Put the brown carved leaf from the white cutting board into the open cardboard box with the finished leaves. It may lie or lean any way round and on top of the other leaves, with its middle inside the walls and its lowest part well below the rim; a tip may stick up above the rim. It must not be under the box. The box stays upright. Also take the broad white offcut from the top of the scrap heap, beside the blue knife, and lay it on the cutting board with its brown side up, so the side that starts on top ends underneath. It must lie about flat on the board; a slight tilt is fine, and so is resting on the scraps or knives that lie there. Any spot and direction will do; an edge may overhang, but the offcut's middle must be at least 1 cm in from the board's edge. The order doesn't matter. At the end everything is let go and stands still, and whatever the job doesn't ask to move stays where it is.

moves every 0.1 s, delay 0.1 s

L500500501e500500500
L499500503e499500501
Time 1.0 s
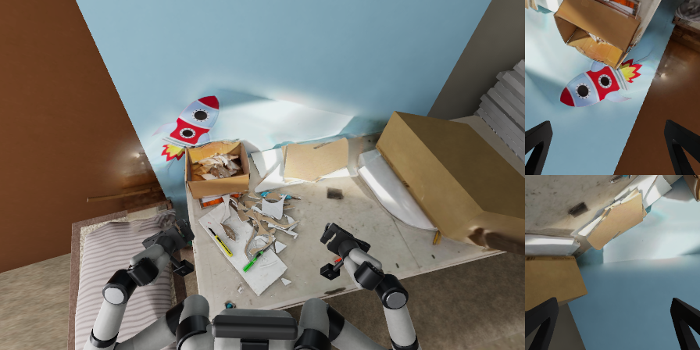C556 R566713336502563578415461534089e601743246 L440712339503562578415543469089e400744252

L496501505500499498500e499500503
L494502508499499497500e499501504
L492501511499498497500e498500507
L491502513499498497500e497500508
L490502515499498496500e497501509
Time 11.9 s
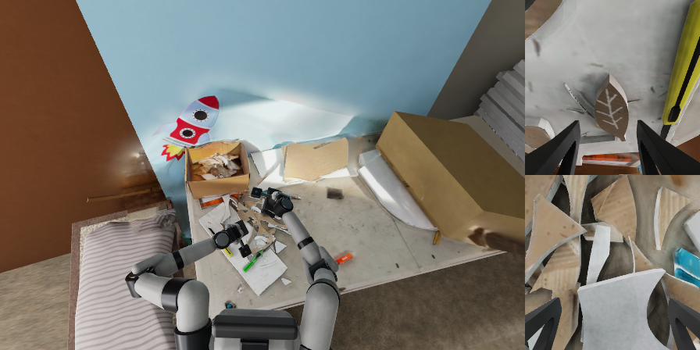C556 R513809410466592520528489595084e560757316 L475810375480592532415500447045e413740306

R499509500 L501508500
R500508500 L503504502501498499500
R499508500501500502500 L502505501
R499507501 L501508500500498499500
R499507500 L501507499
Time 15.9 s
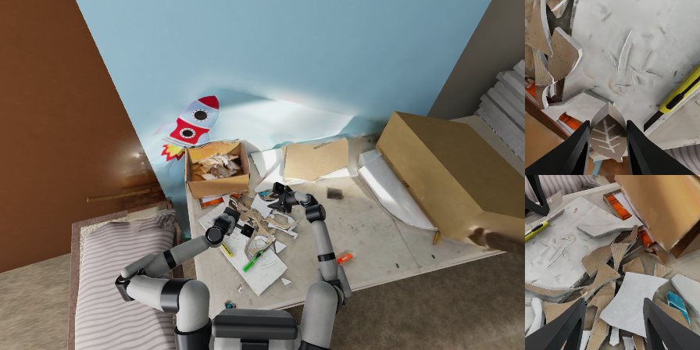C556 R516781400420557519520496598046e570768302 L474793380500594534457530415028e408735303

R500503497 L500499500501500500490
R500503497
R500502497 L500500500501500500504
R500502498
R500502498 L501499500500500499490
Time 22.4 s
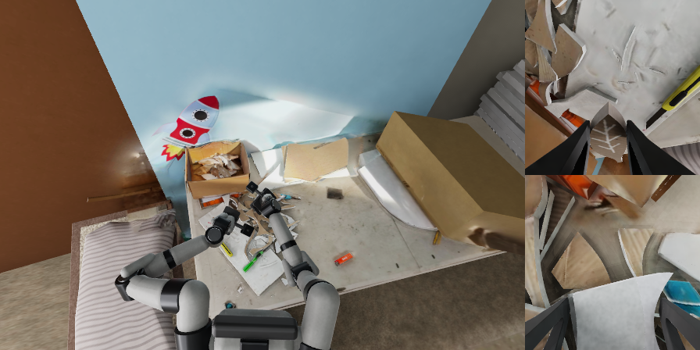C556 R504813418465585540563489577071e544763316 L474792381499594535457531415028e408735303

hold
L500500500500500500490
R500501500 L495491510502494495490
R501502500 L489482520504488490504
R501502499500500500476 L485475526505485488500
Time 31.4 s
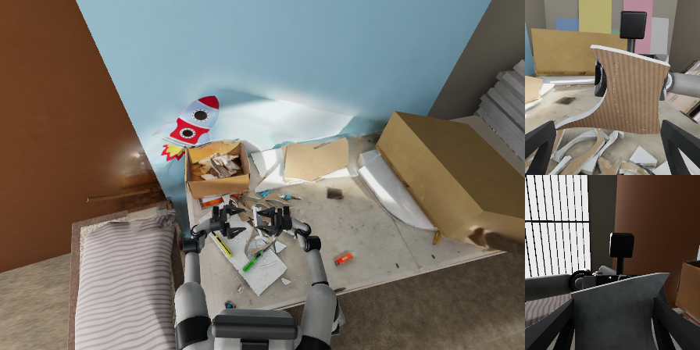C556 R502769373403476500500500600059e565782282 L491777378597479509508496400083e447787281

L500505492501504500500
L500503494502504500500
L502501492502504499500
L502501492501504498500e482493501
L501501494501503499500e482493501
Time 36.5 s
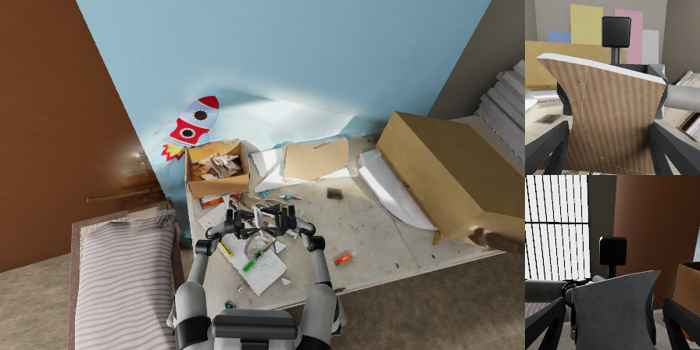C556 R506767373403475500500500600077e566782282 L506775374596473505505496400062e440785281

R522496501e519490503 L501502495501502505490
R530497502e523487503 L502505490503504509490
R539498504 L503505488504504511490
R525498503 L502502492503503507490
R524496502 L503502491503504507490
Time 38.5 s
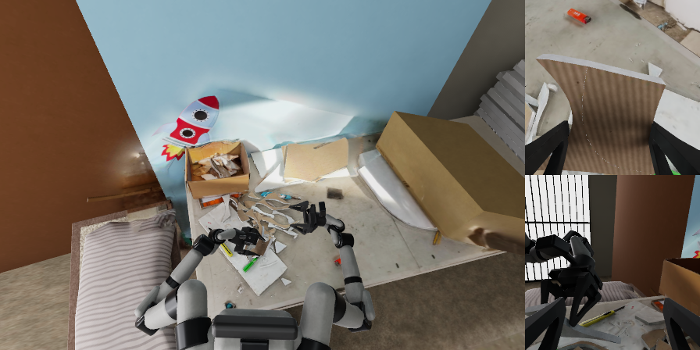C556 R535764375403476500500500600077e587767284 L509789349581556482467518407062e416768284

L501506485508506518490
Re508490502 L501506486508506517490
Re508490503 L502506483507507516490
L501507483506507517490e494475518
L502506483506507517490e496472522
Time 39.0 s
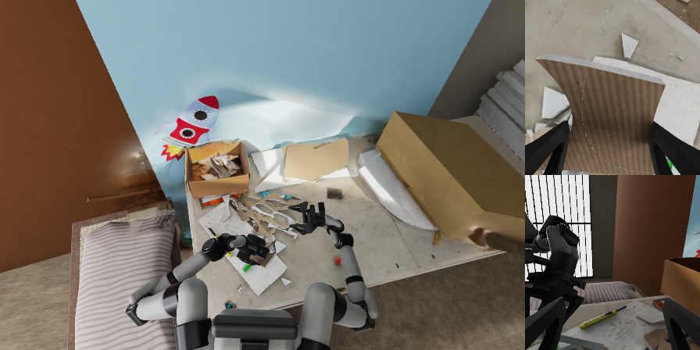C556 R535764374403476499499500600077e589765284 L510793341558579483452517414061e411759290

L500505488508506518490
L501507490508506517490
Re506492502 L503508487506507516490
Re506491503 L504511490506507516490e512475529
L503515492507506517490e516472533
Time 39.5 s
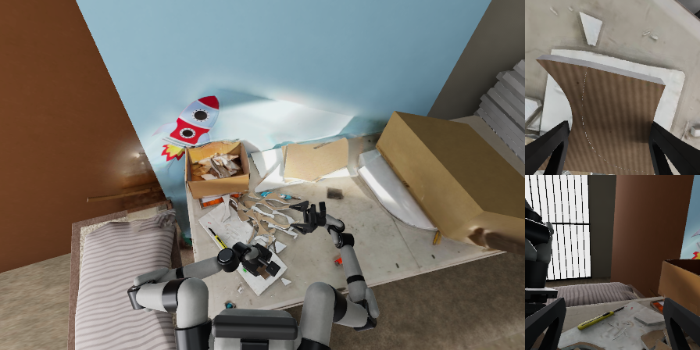C556 R535764375403476500500500600077e589764284 L510799333530595488439510422061e414750300

L502515498509506517490
L504514499508507516490
L504517495505506514490
L504515497504504510490e522486522
Re505492502 L502512498503503507490e519484519
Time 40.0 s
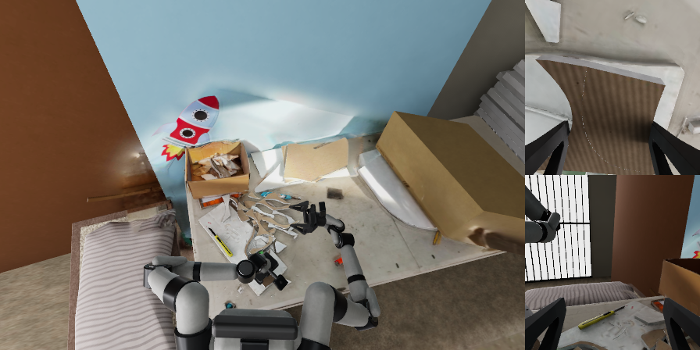C556 R535764375403476500500500600077e590763285 L511808329503600498430501428061e423743312

Re505492503 L501505501503502504490
L502504501
L501507499
L500510499e503496503
L501509498e504495504
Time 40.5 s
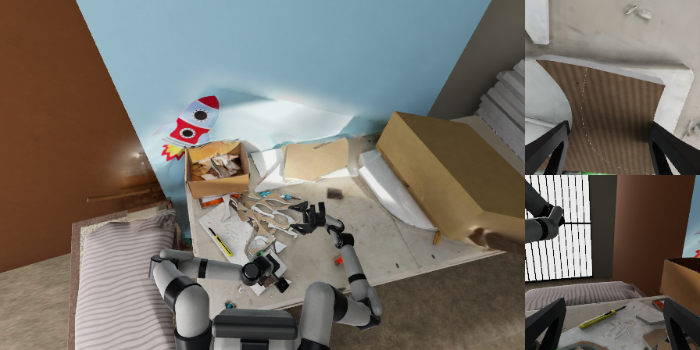C556 R535764375403476500500500600077e591761285 L511811330498600501429500429061e428739316

L499508497
L500507500
Re504493502 L500506498
Re504493502 L501504497
L501502497
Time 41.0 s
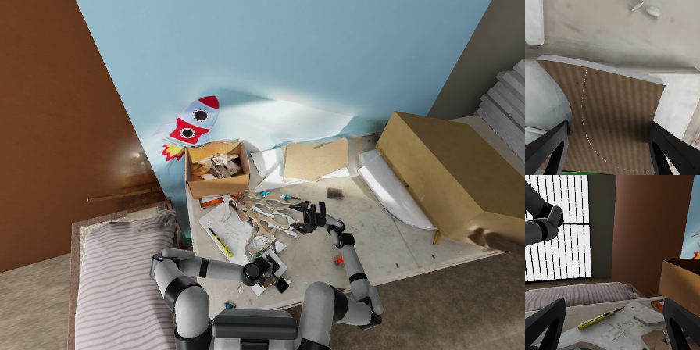C556 R535764375403476500500500600077e592760285 L511814330498600502429500429061e429739317

L500502497
L500502497
L500502497
L500502498
hold
hold
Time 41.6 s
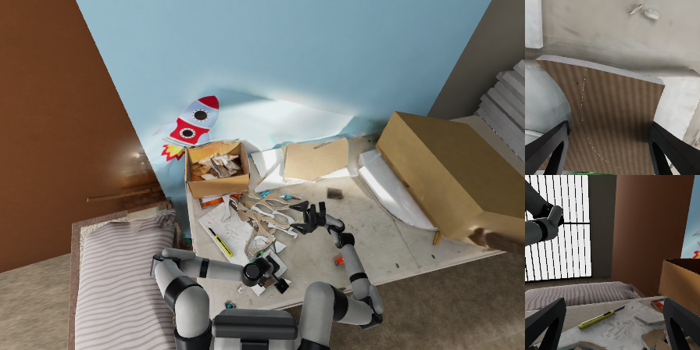C556 R535764375403476500500500600077e592759286 L511814330498600502429500430061e429739317

hold
hold
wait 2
L500500500499500500514
L500500500500500500514
L500500501500500500511
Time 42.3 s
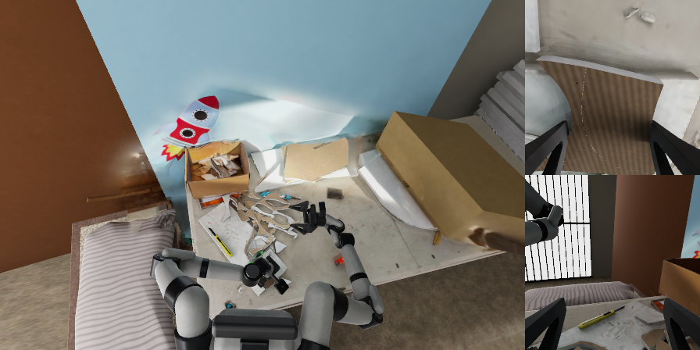C556 R535764375403476500500500600077e592759286 L511815329498600501429499430068e429739317

hold
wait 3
L499483501
L499467501
L495457502
L489458506
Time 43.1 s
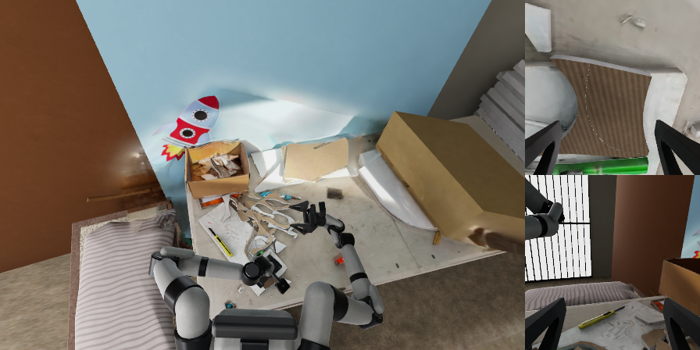C556 R535764375403476500500500600077e592759286 L512807329499600501428500431074e428735317

L484461505e487460499
L484461505e488457497
L490475506
L496491504
L499501498
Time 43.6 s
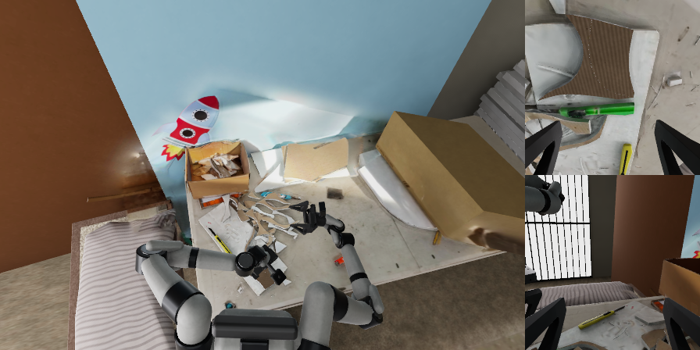C556 R535764375403476500500500600077e592759286 L506791332498600502429500430074e423720317

L499501497
L499501497
L500501497
hold
hold
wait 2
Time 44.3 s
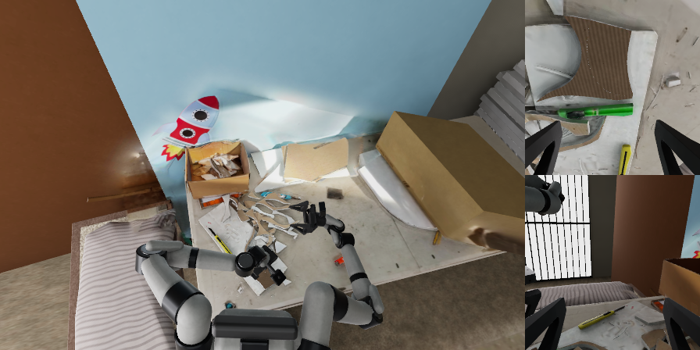C556 R535764375403476500500500600077e592759286 L506791332498600501429500430074e423720317

hold
hold
hold
hold
hold
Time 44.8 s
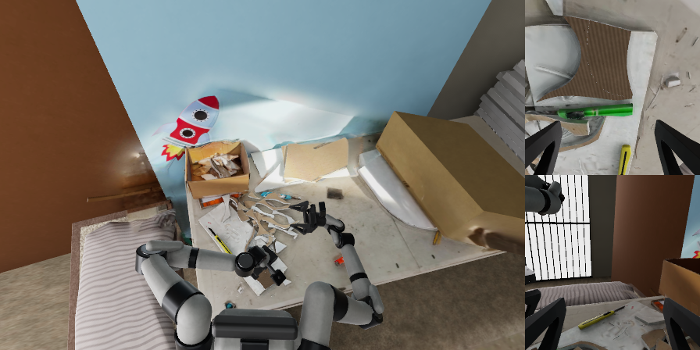C556 R535764375403476500500500600077e592759286 L506791332498600501429499430074e423720317

hold
hold
hold
hold
hold
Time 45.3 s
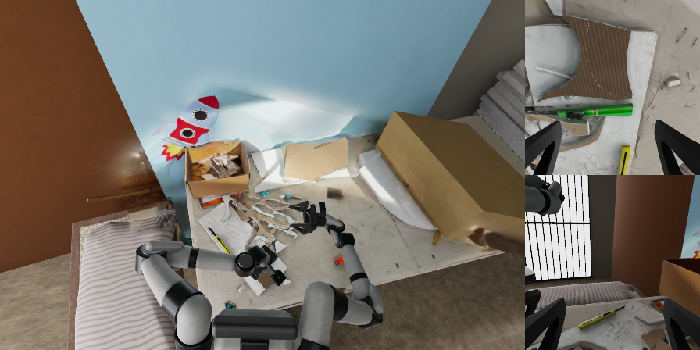C556 R535764375403476500500500600077e592759286 L506791332498600501429499430074e423720317

done
